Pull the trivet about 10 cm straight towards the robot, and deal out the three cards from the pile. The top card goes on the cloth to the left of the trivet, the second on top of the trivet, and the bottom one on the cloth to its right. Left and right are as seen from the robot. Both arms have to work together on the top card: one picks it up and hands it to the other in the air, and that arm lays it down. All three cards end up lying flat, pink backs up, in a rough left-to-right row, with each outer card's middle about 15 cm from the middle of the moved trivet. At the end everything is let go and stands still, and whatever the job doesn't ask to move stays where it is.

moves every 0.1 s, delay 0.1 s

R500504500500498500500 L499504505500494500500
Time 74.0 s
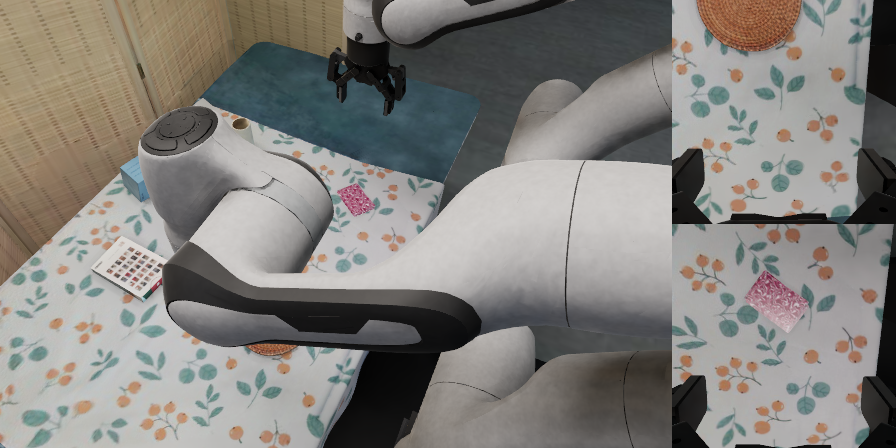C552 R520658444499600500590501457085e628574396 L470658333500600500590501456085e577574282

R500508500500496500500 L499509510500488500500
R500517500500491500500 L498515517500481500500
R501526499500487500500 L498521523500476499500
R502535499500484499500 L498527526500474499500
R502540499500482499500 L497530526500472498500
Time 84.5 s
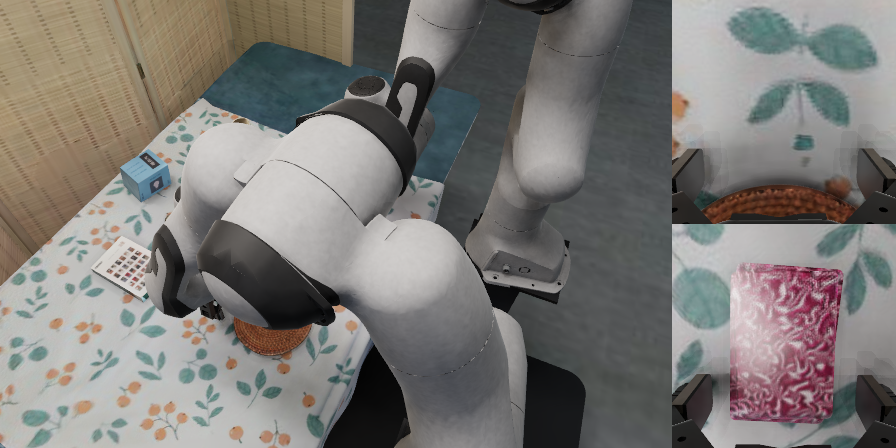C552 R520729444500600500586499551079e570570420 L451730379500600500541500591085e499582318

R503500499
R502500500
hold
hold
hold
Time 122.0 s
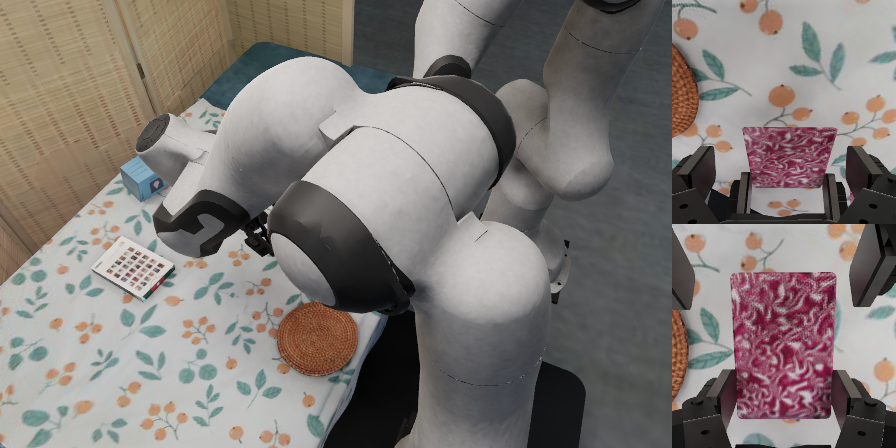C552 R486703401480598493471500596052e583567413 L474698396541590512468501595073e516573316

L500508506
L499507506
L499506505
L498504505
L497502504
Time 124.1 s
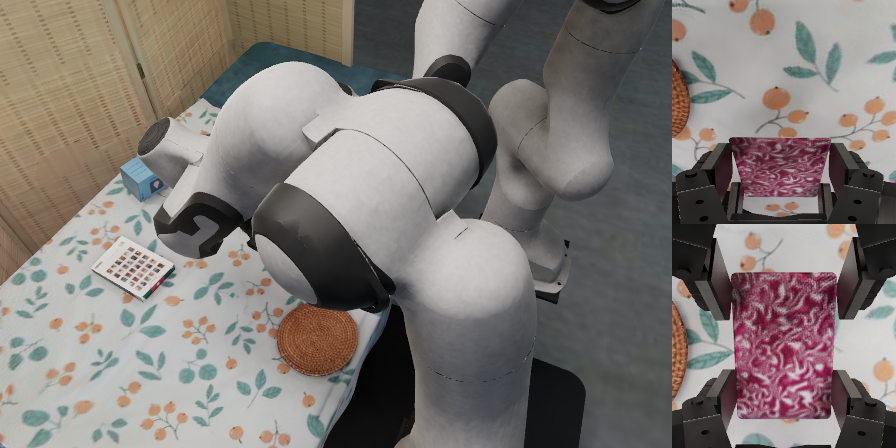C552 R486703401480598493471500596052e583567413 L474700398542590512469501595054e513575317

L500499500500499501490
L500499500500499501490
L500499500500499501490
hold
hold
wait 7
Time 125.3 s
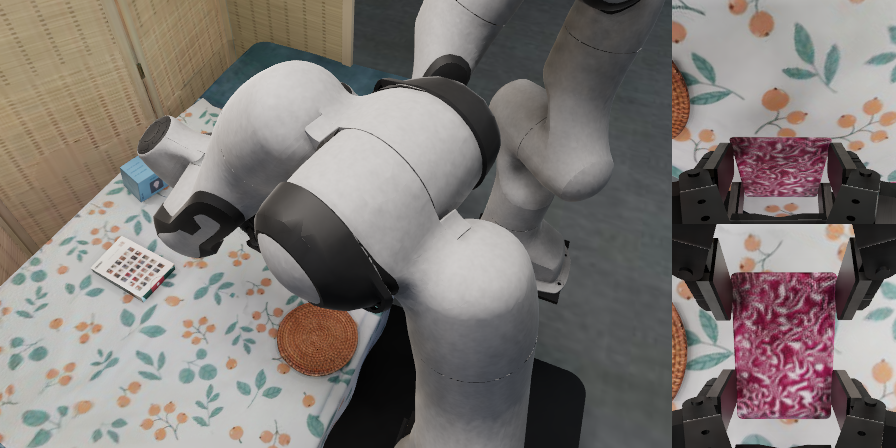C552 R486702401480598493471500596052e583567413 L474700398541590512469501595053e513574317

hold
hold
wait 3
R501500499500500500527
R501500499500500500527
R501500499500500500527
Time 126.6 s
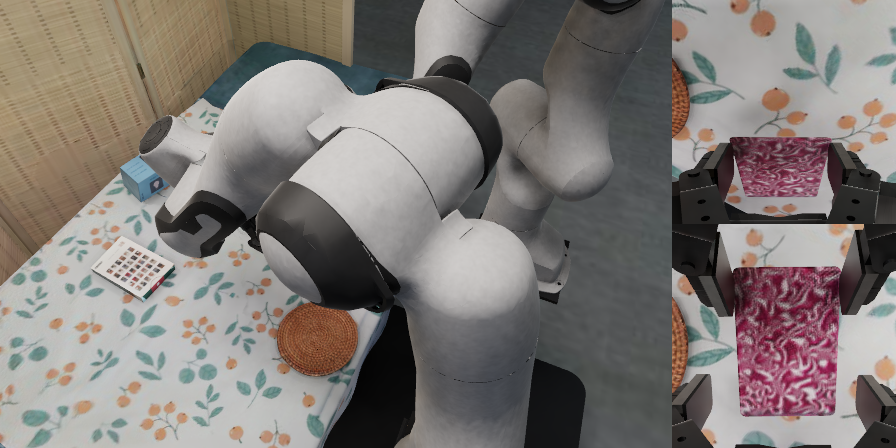C552 R487703402480598494471501596079e584566413 L474700398541590512468502595053e513574317

R528493532499519498500 L496501469500510497490
R529492532499522498500 L494502456500514497490
R522491523499517499500 L493501460500513498490
R521493522500517499500 L494501455500514498490
R521495523500519498500 L496500452500516498490
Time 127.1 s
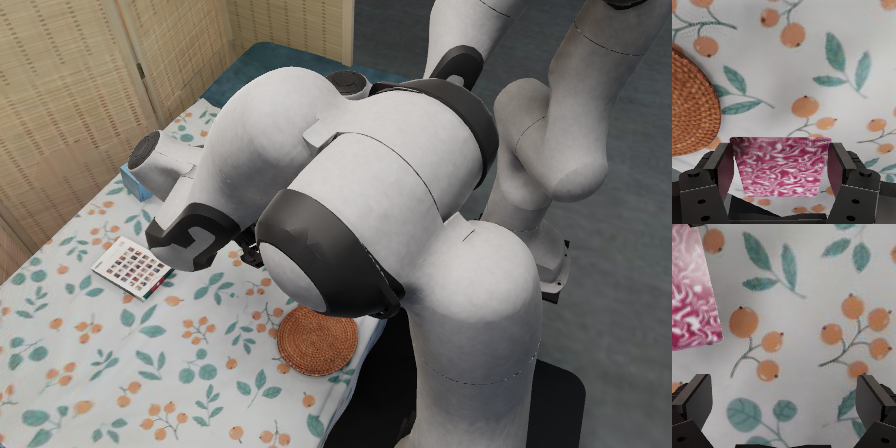C552 R495704412483598496494503600079e589566415 L473701390545589510476502597053e513574316

R517496519500515498500 L498500461499514499490
R517497523500517498500 L498500457499515498490
R518498526500519498500 L498501453499516498490
R516497521501515499500 L498501461499514498490
R517498523501517498500 L498502457500514498490
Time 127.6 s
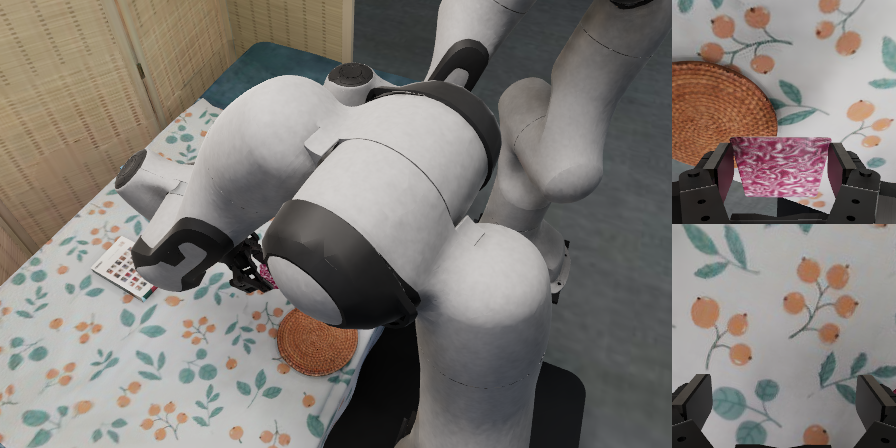C552 R500705419486599497518505598079e592566416 L473702377548588503489502599053e514573313

R519499524501520498500 L499503453500516498490
R515498519501515498500 L500502460499514498490
R516499523501517498500 L500503456499515498490
R518501525500519498500 L501503453499516497490
R515500521501515498500 L500502461500514498490
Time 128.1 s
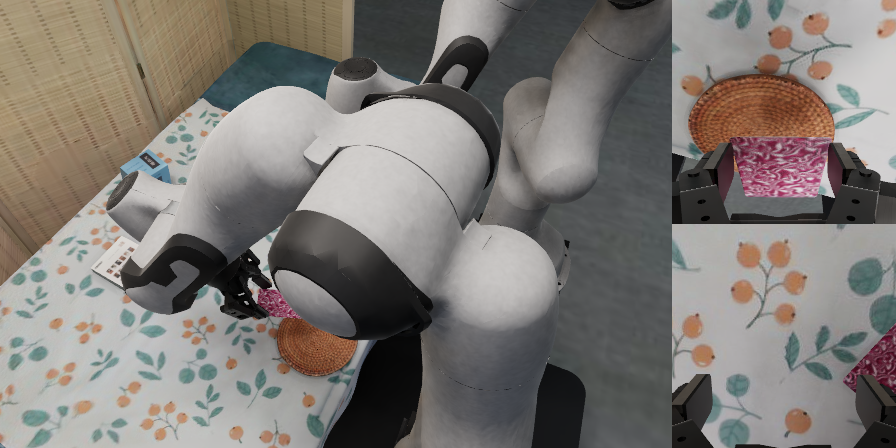C552 R505707427489599499540505592079e593566416 L472704364550586497503502600053e515572311

R516503523501517498500 L501504457500514497490
R516505524501519497500 L501505453500516497490
R513504520501515498500 L501503461499514498490
R514508522501517497500 L501506458499515497490
R514512524501519496500 L502507454499516497490
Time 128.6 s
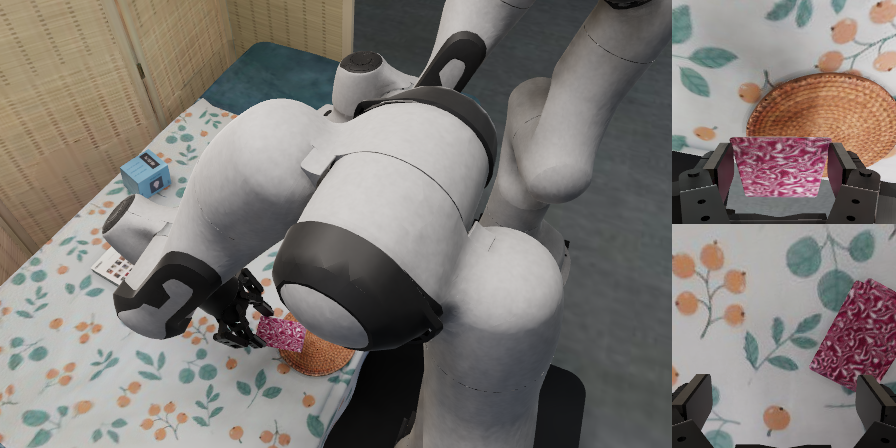C552 R510709434492600499560506580079e593566416 L473707351552585490516502599052e515572310

R512511520501515497500 L501505462500514497490
R511516522501517496500 L502509459500514497490
R511521524501520496500 L502513456500516497490
R508518520501516497500 L501511464500513498490
R506522520501517497500 L500518467500512498490
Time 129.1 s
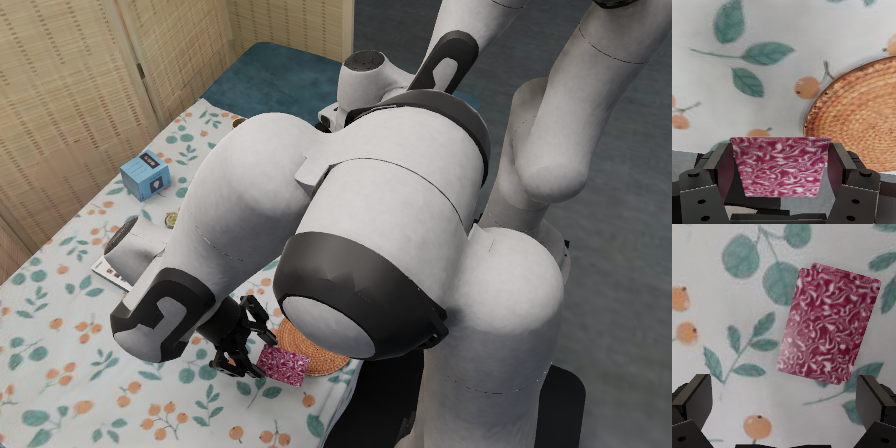C552 R515713440496600499577504564079e590566417 L475711339552583482530502595052e514572308

R503523518501517497500 L499522470500511499490
R501522516500517497500 L499523472500510498490
R499523514500512498500 L498526478501508498490
R496523513501508499500 L497527484501506498490
R496522512501505499500 L496526488501505498490
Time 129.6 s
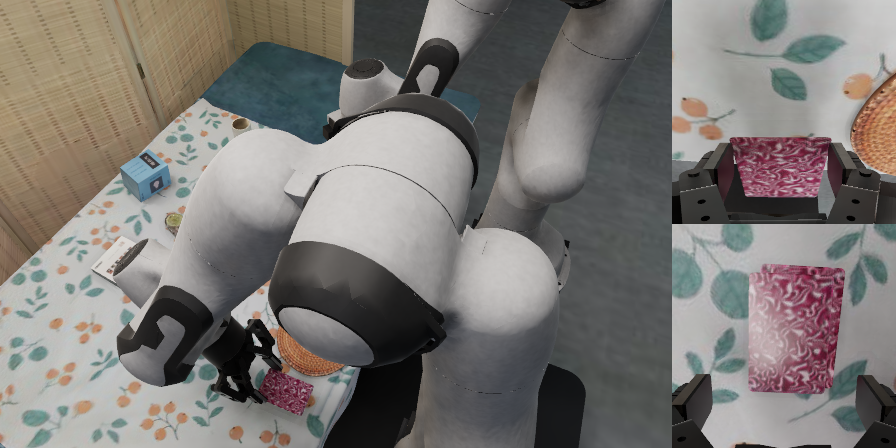C552 R518720443499600499587501549079e581567418 L476717330551583478537502593052e512573308

R496520510501503500500 L495523490501505498490
R495517509 L495520491501505498490
R494512507 L494516491500505498490
R493511505 L494514492500504498490
R493510504 L494514493500504499490
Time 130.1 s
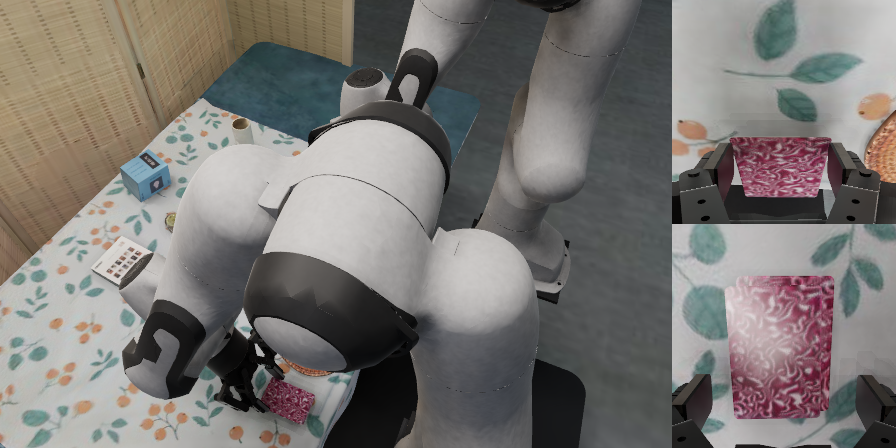C552 R519726445500600499590501545079e573569420 L477723329551583478537502593052e508575308

R493511504 L493515494500504499490
R494511505 L493515494500504499490
R494509505 L494513494500504499490
R494507506 L494511494500504498490
R494504507 L494509494500503499490
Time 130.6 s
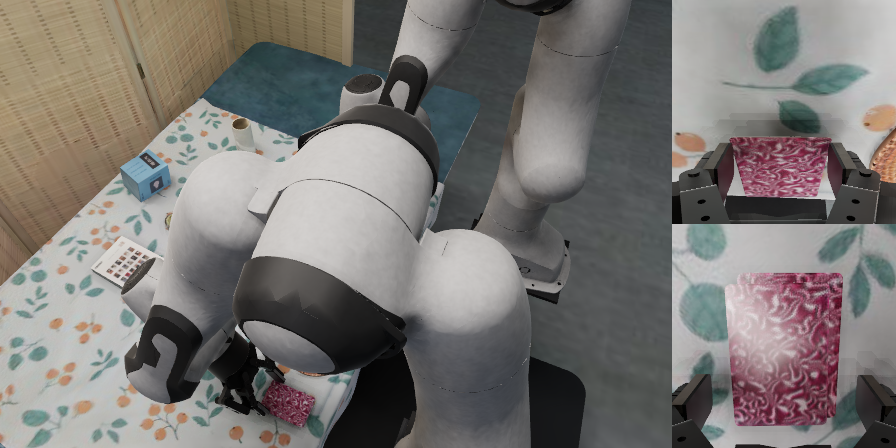C552 R518729445500600499589500545079e569570420 L477725329551583478538501593052e506576308

R494503507 L493507494500503499490
R494502507 L493507494500504499490
R495502507 L493507495500504499490
R496502506 L494506496500503499490
R497502504 L495505498
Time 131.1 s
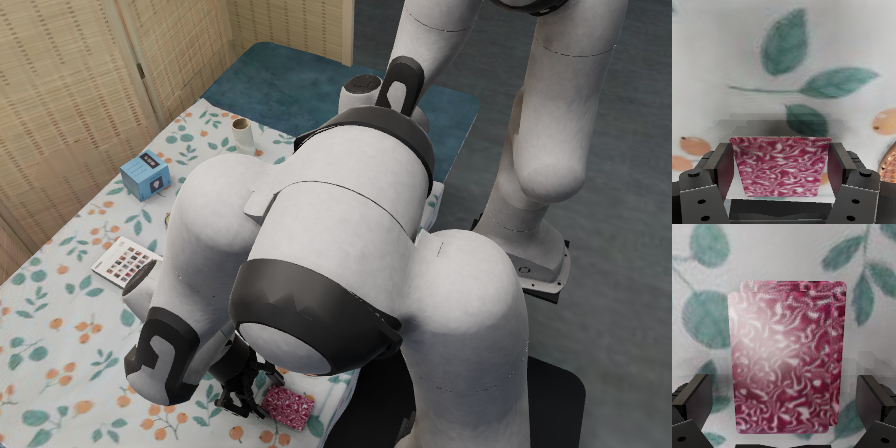C552 R517729446499600500589501545079e568571420 L476726327551583476539502592052e505576308

R498502502 L495503500
R499501500 L496501500
L498499500
hold
L501497500
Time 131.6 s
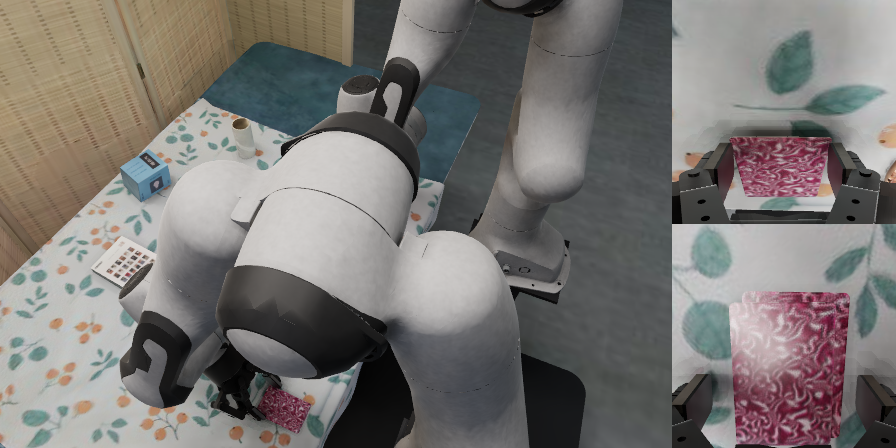C552 R517730446499600500589500546079e566572421 L475728327551583476541501591052e502578308

L502497500
L502497500
L502497500
L502497500
L502498500
L501498500
L501498500
L501498500
L500498500
L500498500
L500498500
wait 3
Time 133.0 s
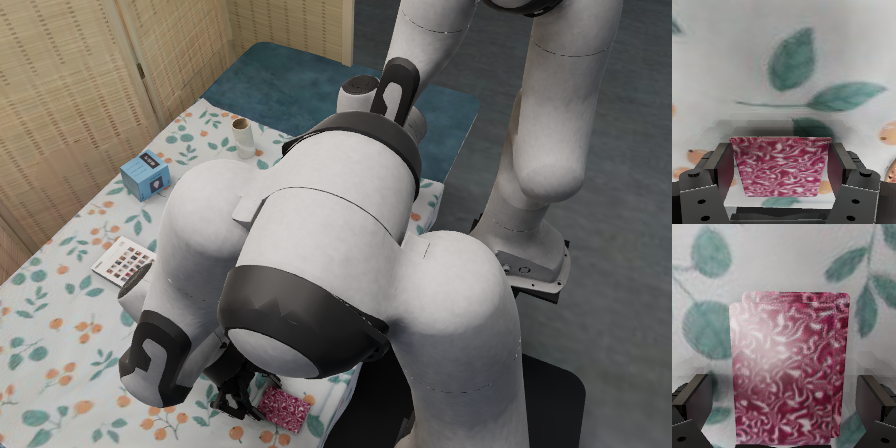C552 R517730446499600500589500546079e566571421 L475727327551582476541501591052e503578308

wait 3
R500498500 L502502500
R499497500 L502503500
R500497500 L502503500
R500498500 L502503500
L502503500
L502503500
R502499500 L501503500
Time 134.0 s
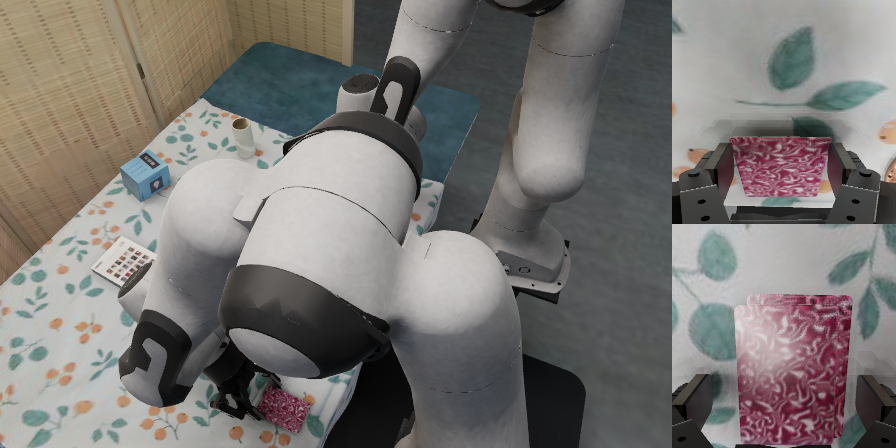C552 R516729447499600500589501546079e567571420 L475727327551582476541501591052e503577308

R502499500 L501503501
R502499500 L500503501
R502500499 L499502501
R501500498 L499502501
R501500498 L499502501
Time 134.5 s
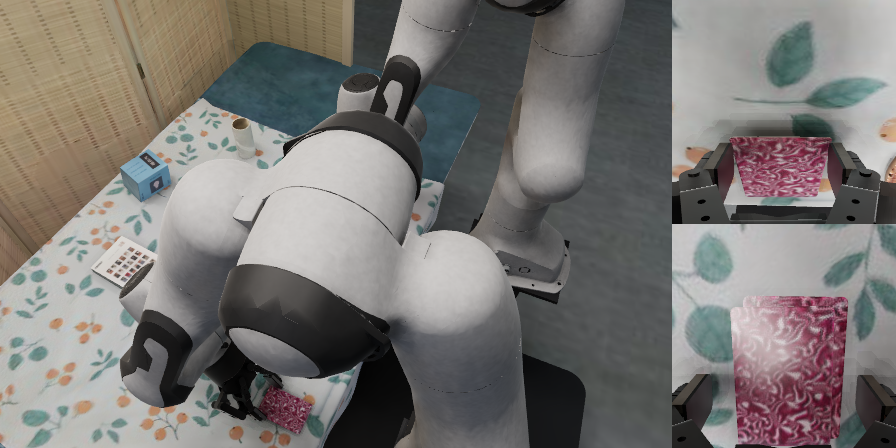C552 R516729447499600500589501546079e567571421 L475727327551582476541501591052e503577308

L499502501
L499502500
hold
hold
hold
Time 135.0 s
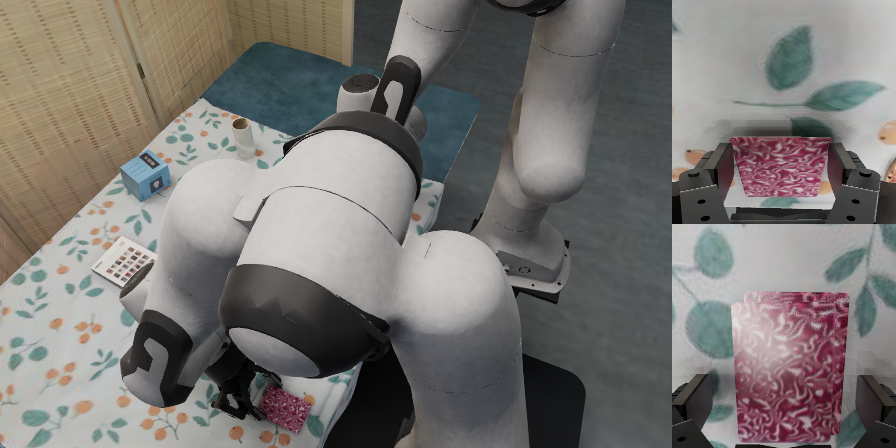C552 R516729446499600500589501546079e567571420 L475727327551583476541501591052e503578308

R500500500500501499463 L500501500500500499533
R500500500500501499463 L500500500500500499533
R499500500500501500466 L499498500500500500533
R498500500500501500480 L499497500500500500520
R499500500500500500490 L498492500500500500508
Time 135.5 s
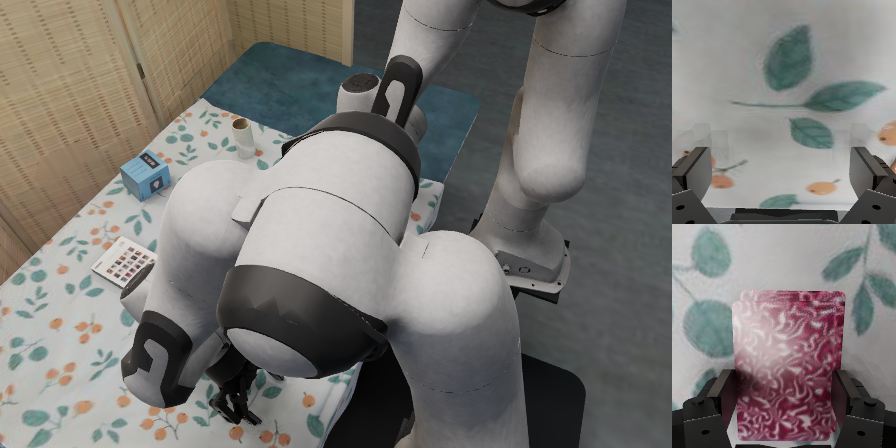C552 R517729446500600500589500546052e568571420 L475728327551582476541501591081e503578308

R499501500500500500490 L497488500
R499501500500500500490 L494473499500500501500
L491459498501500502500
L491457498
L489450496503500505500
